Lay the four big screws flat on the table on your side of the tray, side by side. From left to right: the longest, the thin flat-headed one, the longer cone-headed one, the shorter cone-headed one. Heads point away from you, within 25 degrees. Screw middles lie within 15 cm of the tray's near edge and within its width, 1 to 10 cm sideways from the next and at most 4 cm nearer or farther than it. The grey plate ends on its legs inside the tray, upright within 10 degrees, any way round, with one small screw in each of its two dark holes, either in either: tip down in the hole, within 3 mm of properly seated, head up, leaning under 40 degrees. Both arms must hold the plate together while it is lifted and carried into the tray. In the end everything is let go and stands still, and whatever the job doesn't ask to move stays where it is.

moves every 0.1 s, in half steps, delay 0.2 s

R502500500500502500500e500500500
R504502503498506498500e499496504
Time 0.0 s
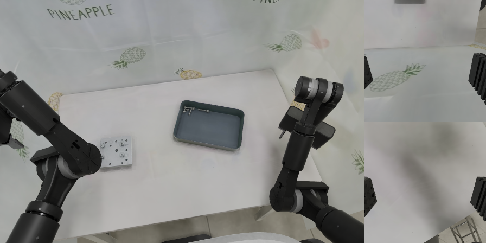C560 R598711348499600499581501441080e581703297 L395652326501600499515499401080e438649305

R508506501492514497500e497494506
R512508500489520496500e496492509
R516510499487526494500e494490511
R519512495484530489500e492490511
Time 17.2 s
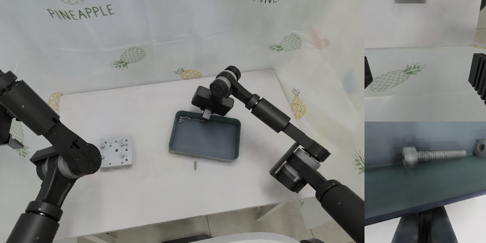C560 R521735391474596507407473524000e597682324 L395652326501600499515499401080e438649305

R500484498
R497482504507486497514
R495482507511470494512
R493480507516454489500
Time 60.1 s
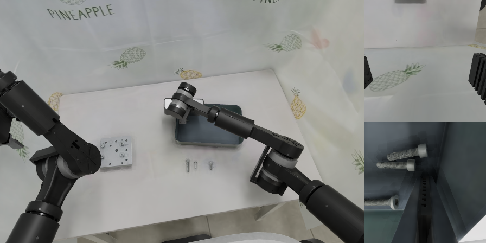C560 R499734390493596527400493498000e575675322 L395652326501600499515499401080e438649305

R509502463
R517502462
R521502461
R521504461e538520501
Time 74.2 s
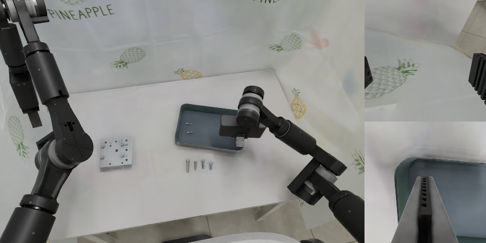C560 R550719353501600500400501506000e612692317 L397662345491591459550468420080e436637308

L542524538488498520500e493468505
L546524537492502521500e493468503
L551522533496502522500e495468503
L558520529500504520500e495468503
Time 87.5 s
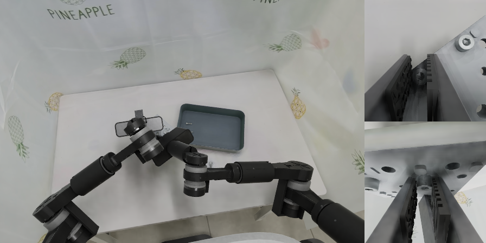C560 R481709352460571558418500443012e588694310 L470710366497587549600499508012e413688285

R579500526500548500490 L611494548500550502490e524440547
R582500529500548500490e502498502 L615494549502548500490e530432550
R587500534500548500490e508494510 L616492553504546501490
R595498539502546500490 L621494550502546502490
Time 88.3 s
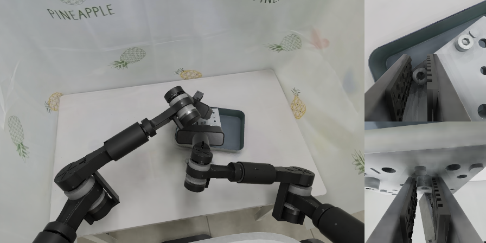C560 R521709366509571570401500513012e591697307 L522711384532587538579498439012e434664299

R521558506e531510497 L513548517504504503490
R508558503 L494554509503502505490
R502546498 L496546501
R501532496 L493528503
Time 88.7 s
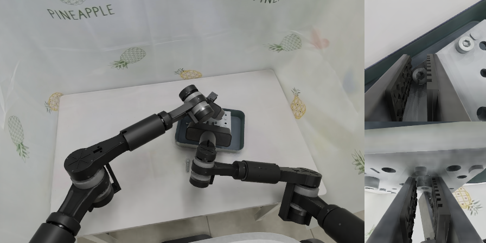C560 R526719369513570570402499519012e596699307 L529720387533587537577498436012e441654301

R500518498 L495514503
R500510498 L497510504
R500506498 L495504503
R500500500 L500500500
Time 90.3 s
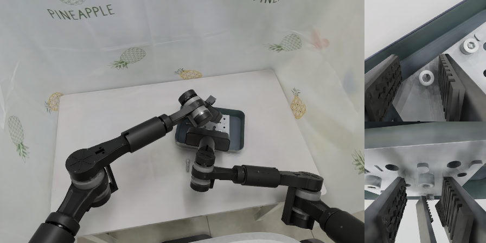C560 R526723368513570570402499518029e597700305 L528724387532587538577500436030e441654302

R500494498 L500478500
R498490498 L500456500496500501500
R498486498 L488420500493500507500
R499486496 L473392503492500511500
R498486498 L432402506490500510500
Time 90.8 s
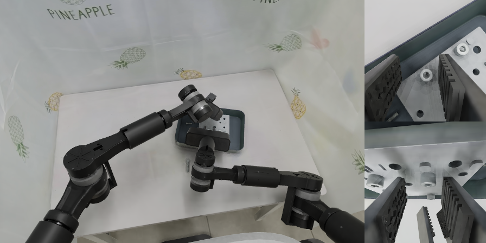C560 R526722367513570570402500518029e597700305 L525715387529589534577499436030e439648304

R498486498 L389424507487500514500
R498486498 L371438505485498514500
R498486498 L367444505485498514500e428450518
R498484498 L371448504485500514500e437452513
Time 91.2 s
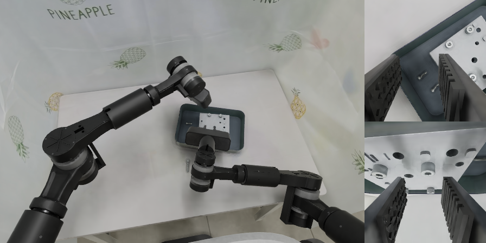C560 R526719367513570570402500518029e596699306 L507699386520595524577500436030e431635308

R498484498e500490514 L367446507485498516500
R499486496e500488514 L369448503483498513500
R498484498 L371446504486498512500
R498486498 L381450505488498510500
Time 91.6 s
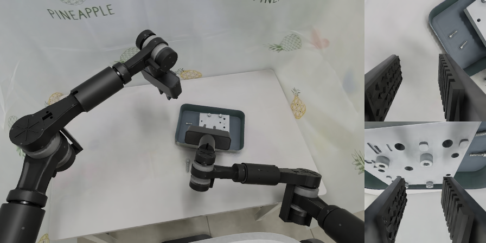C560 R526716366513571570402500518029e595698307 L476687385509599510576500435030e418626311

R498486498 L390454503490498510500
R498486498 L414464501493498507500
R496486497 L435472503495498505500
R496486499 L449480501
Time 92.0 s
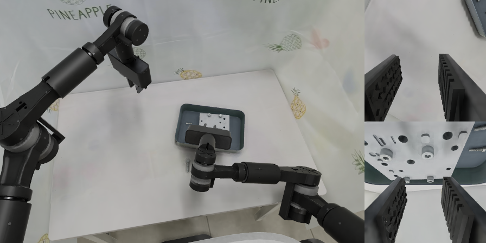C560 R526714365513570570402500518029e594697308 L457679385502600503577500436030e411621311

R494486499 L461484501498500502500
R492488499500502502489 L469488501
R490490500497504506489e490486512 L478490500498500502500
R479494502486520520500e468484509 L484494499
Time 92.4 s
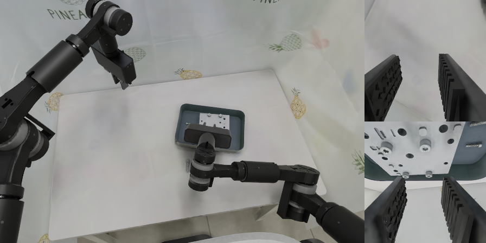C560 R525711365513571570402500519023e592696309 L448676385500600501577500437030e408618311

R468494507478534533500 L492496501
R460496509473544538500 L496498499
R458502509469550537500
R456504506467552535500e437462511
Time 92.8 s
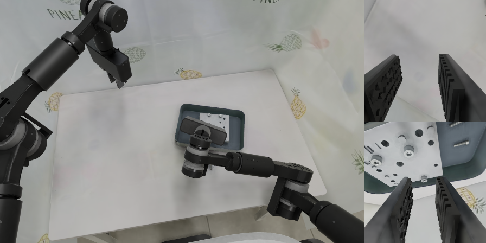C560 R520711366512582555411485543019e584692310 L445675385500600500577500436030e407618311

R458502507468554531500e449454521
R461498511469556525500
R460500509468558523500
R460504509469560517500e460434533
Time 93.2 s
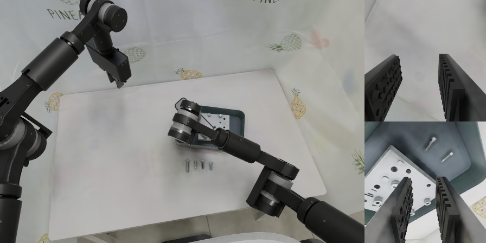C560 R512713368509595529442482579019e572684312 L445675385500600500577500436030e407618311

R460506507467558512500e480422553
R471526515479540506500
R476548518487526502500
R489556504494512501500
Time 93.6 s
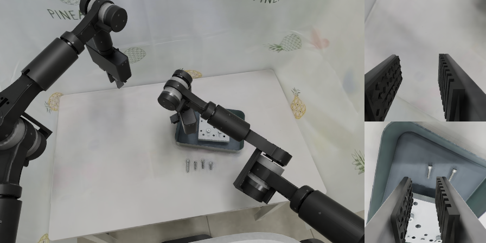C560 R503716369505600504480497598019e564674317 L445675385500600500577500436030e407618311

R501550504
R504540499
R504528499e514498511
R502516500e516492515
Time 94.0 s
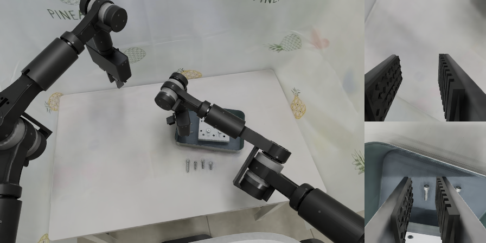C560 R501727369504600500485500599019e564672318 L445674385500600500577500436030e407618311

R509508508
R502504502
hold
hold
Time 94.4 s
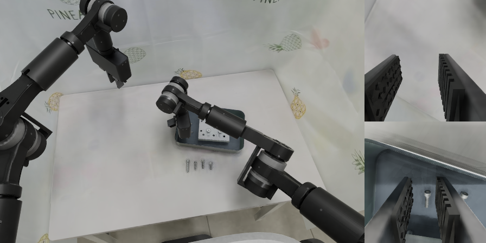C560 R501729369505600501484500599019e566672319 L445674385500600500577500436030e407618311

hold
R511512504500506500500
R521524510500510500500
R515526507
R508524501
R502518500e509496508
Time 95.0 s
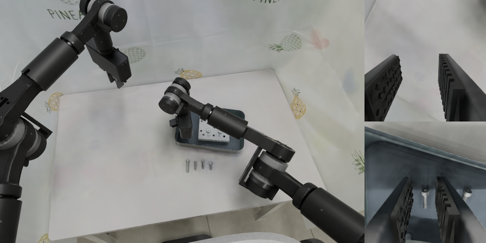C560 R503733371505600500488500599019e567673319 L445674385500600500577500436030e407618311

R502512500e508492512
R506504503500500498487
R502500500500500500487
hold
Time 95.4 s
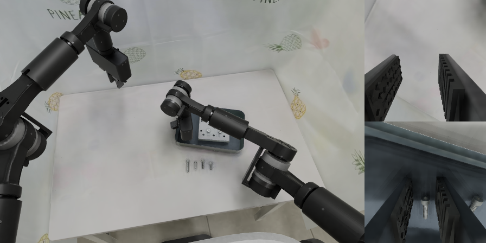C560 R504736371505600500489500599008e569674320 L445674385500600500577500436030e407618311

hold
hold
hold
R500500500500500500507
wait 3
R500486500496498511500
R502470500492496521500
R506456503485494540500
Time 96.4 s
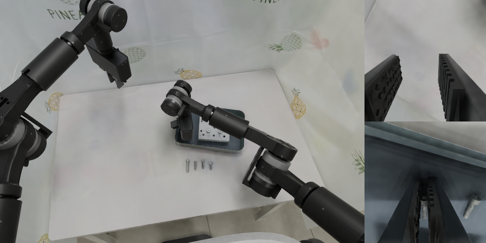C560 R503734370501600499488501599006e572675320 L445674385500600500577500436030e407618311

R504444503482492556500
R511446504481494562500
R514452502481492564500e590540498
R522460500483494564500e588546487
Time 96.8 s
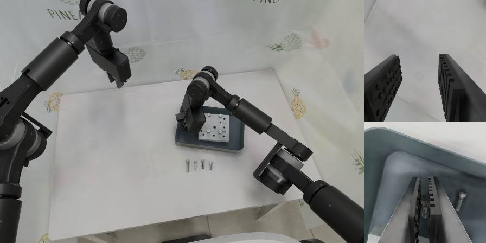C560 R503723370465592485479508598006e586681322 L445674385500600500577500436030e407618311

R531468497483496562500
R537480486483496562500
R544486483483498564500
R551490479485498562500
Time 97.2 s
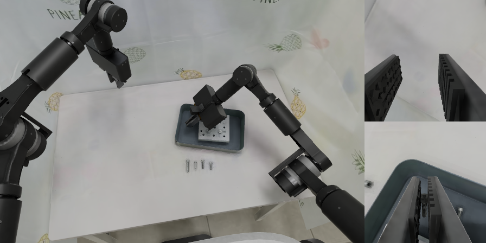C560 R507715368427562472469507595006e601691317 L445674385500600500577500436030e407618311

R555490477485498562500
R548504480487500549500
R537514484490502533500
R520518491495500515500
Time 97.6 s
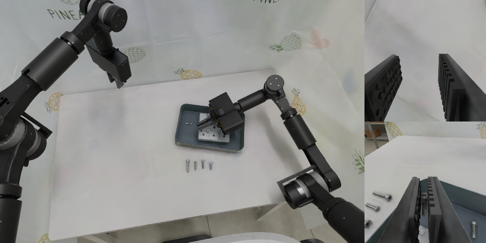C560 R518712363408519466465500594006e609701308 L445674385500600500577500436030e407618311

R506524499
R500516500
R500508500
hold
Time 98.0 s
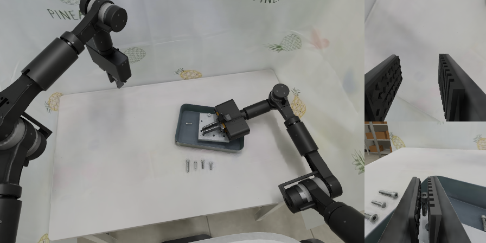C560 R520716362407514466465501594006e610703305 L445674385500600500577500436030e407618311

hold
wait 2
R499502506
R500504512
R501506508
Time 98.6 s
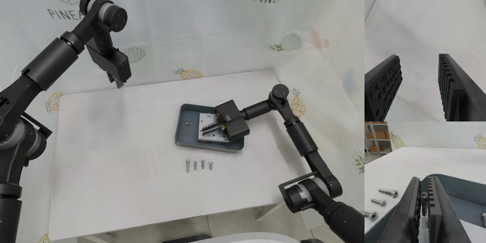C560 R520717363407514466465501594006e610703305 L445674385500600500577500436030e407618311

R500506502
R500502500
hold
hold
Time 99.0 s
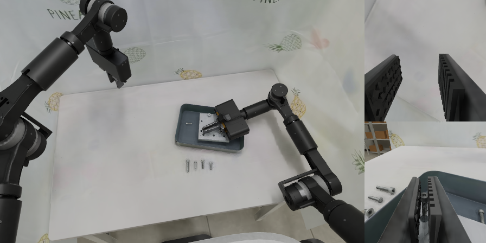C560 R520718364407514466465501594006e610702307 L445674385500600500577500436030e407618311

hold
R498508500
R498514502
R498514500
R500512500
R500510500
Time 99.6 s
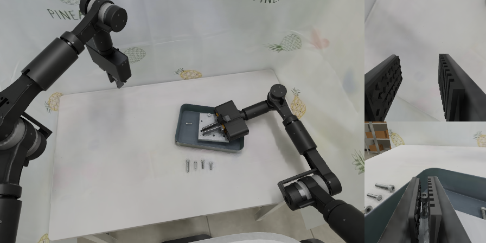C560 R520720364407514465465501594006e609702307 L445674385500600500577500436030e407618311

R500506500
hold
hold
hold
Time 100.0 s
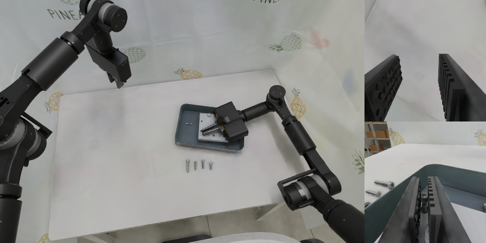C560 R520721363407514465465501594006e609702307 L445674385500600500577500436030e407618311

hold
R500500500500500500514
R500500500500500500511
hold
hold
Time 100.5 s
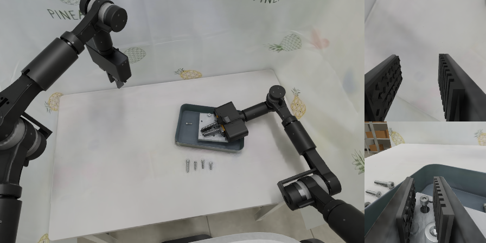C560 R520721363407514465465501594018e609702307 L445674385500600500577500436030e407618311

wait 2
R504480503
R509458504
R495464515504504476500
R479478525508508453500
